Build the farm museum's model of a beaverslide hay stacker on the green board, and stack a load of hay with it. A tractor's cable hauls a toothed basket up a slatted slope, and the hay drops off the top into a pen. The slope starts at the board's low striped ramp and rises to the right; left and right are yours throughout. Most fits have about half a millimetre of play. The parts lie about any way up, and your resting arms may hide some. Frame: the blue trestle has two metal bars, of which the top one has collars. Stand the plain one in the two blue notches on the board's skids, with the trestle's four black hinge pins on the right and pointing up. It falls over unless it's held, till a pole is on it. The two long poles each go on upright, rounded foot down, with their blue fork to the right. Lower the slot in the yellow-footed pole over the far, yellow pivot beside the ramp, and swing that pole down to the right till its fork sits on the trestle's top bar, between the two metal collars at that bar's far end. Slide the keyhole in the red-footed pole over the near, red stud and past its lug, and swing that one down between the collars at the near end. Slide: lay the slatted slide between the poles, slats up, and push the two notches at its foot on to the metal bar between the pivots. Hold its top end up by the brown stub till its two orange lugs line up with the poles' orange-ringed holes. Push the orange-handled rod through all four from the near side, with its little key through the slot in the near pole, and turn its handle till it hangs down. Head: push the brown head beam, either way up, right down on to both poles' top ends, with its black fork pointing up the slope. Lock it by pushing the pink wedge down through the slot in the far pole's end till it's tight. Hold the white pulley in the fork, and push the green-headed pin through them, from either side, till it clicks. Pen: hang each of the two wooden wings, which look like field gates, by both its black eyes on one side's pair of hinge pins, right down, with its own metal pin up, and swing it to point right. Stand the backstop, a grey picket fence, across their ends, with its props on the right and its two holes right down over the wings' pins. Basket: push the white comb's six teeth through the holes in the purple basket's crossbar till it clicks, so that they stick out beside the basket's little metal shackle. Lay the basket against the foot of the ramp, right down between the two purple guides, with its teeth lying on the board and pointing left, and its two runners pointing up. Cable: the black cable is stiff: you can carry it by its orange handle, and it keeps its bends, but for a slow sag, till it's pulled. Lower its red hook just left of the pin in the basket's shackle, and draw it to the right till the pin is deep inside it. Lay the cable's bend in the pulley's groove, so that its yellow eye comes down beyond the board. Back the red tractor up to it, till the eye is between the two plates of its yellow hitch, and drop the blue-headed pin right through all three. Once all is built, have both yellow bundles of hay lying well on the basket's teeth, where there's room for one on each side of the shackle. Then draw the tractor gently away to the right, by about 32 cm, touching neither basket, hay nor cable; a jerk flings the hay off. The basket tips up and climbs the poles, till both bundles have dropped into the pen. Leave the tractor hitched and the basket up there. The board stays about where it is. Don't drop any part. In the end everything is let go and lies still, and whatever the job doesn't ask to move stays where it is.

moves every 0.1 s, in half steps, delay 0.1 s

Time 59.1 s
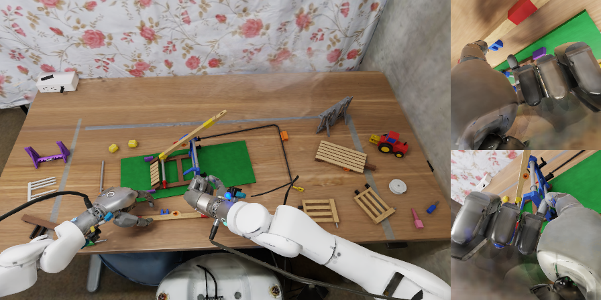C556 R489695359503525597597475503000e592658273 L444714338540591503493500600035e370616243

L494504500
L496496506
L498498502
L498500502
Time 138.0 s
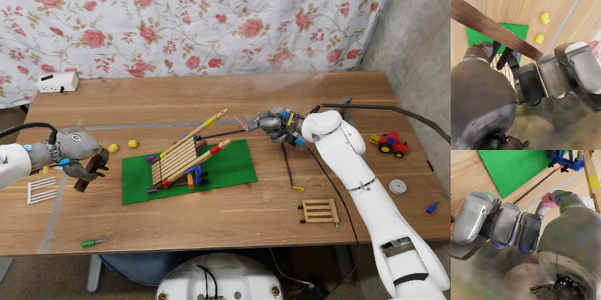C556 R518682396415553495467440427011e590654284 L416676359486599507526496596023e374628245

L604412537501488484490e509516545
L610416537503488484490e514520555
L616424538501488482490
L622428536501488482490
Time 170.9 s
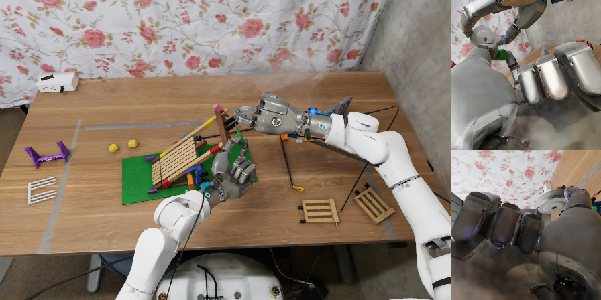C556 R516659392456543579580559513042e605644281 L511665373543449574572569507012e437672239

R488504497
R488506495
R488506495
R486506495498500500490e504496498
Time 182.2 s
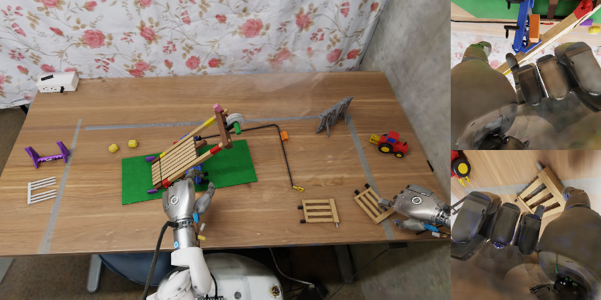C556 R624713339507596527550520416036e625620235 L486693355533568565427475563026e415668244

L498502502
hold
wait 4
R498510502500502500492
R498520504500502500492
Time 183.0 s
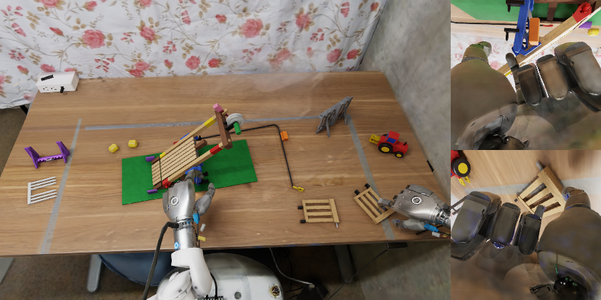C556 R623713339507596527550520416031e625621236 L486694356533568565427474563026e416668242

R498524504
R498522502
R500514502
R500514502
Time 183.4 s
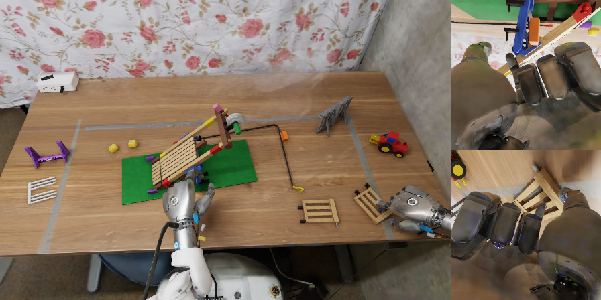C556 R623717340507596527550520416027e625622237 L486694356533568565427474563026e416668242

R502514504
R502514504500500500494
R502514504500500500494
R502508502500500500477
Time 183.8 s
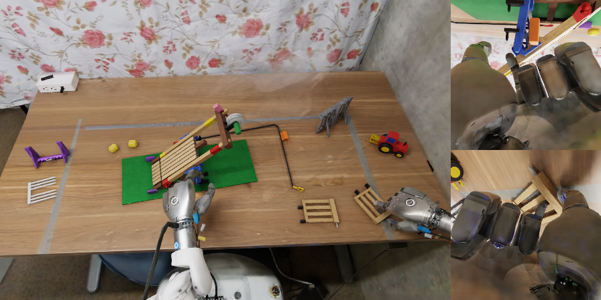C556 R623720340507596527550521416021e625623238 L486694356533568565427474563026e416668242

R502504500500500500480
R502502500500500498491
R502502500500500498491
R500502500500500500491
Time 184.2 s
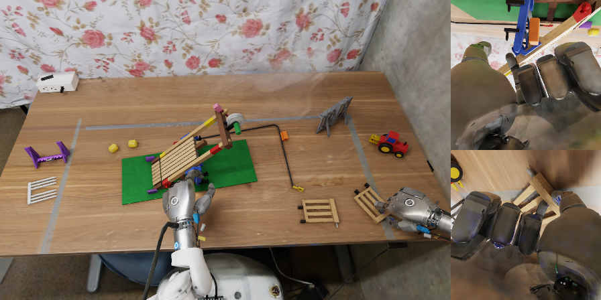C556 R623720341507596527550521416011e625623239 L486694356533568565427474563026e416668242

R500502498
hold
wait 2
R498482502500502500491
R496462504500504500491
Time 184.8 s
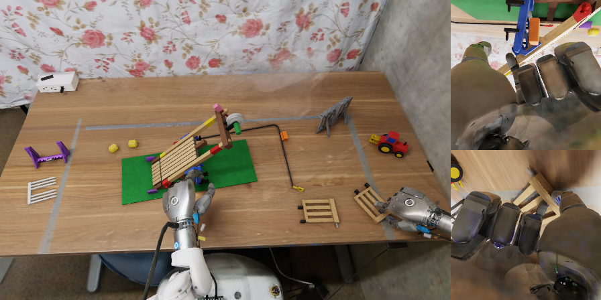C556 R623720340507596527549520415011e624624236 L486694356533568565427474563026e416668242

R460452527502524500491
R429454548502542500491
R398462554502550504491
R390468563504554504491
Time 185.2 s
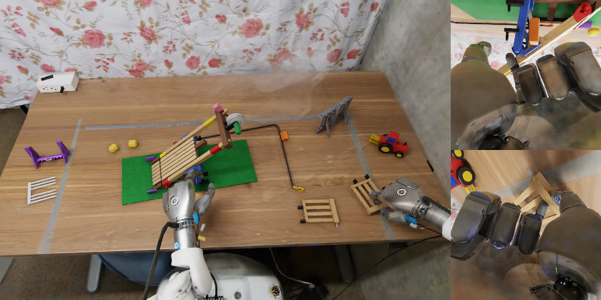C556 R614713348515596523525519405010e620630228 L486694356533568565427474563026e416668242

R381484567504554504492
R374496566504552506492
R380508562504548506492
R386514559504542506492
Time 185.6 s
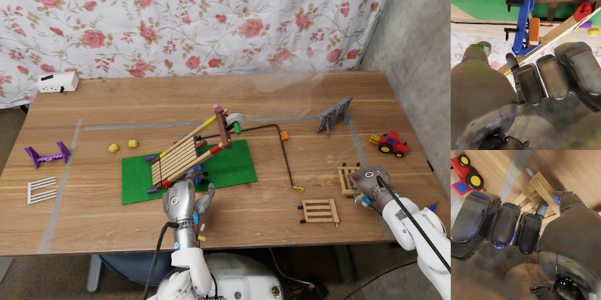C556 R597713359524596516486520403010e609646227 L486694356533568565427474563026e416668242

R403518548501532508492
R417520541501526508492
R448520529502516504492
R461520518500510504492
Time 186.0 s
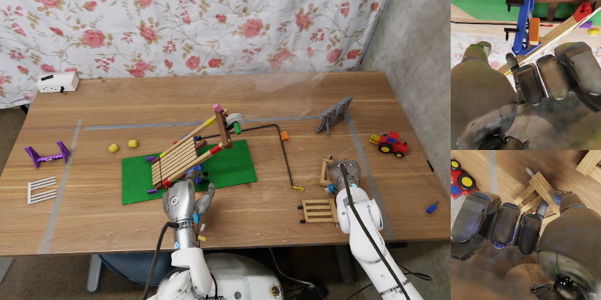C556 R583717367525596513467521408010e598659236 L486694356533568565427474563026e416668242

R484518507
R490518503
R498512502
R500504502
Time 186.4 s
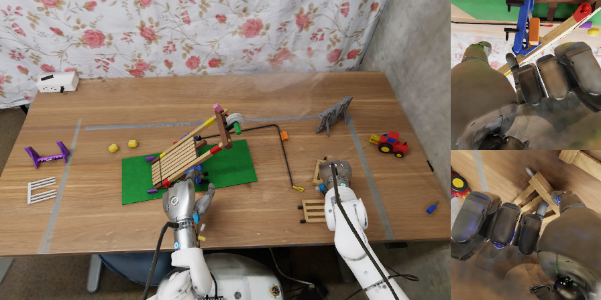C556 R581720367525596511465520408010e594662238 L486694356533568565427474563026e416668242

hold
hold
R498500502500500502514
R498498500500500502512
R498496500502500504509
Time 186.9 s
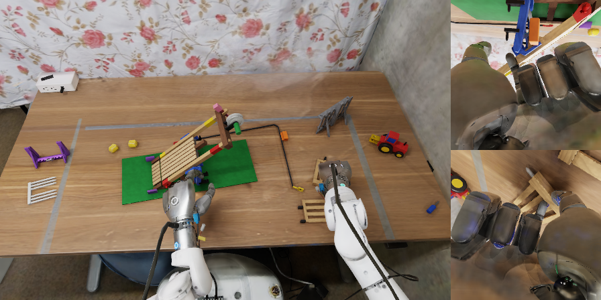C556 R581720368524596511465520408017e594662238 L486694356533568565427474563026e416668242

R500492500504498506500
R500490498507494516505
R504488498510492527500
R516492497514492537500
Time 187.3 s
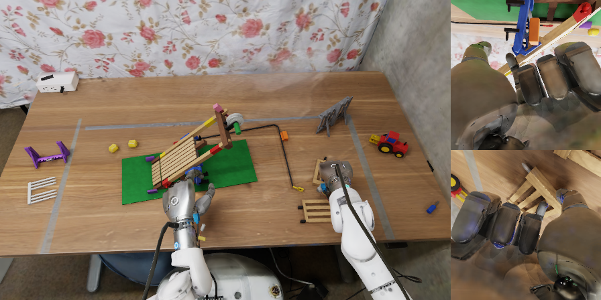C556 R579718368511598517466519408021e596660234 L486694356533568565427474563026e416668242

R522496495517490541500
R531502490516492537500
R529506490512494535500
R521506491510494529500
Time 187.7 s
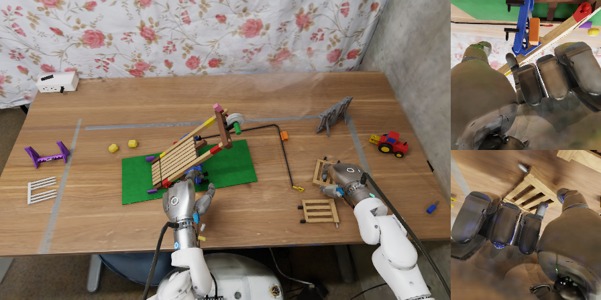C556 R580717367480594527467520408022e599657228 L486694356533568565427474563026e416668242

R518506495509496523500
R512506495505498514500
R510504497503498510500
R506500500
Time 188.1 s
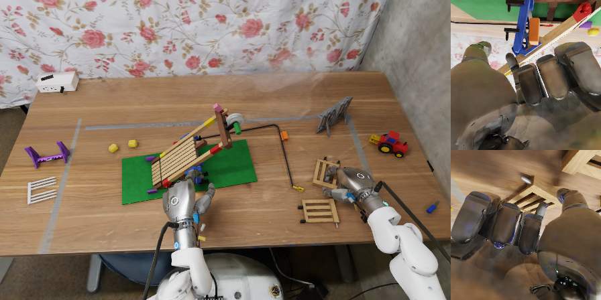C556 R582718366468589531467520408022e600656228 L486694356533568565427474563026e416668242

R506500502
R502496502
R500496502
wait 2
R498502504
R496508506
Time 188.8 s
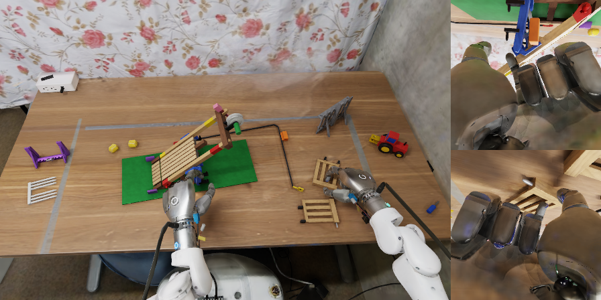C556 R583718367467589531467520408022e600656228 L486694356533568565427474563026e416668242

R496510504
R494512502
R496512502
R496510500500500500477
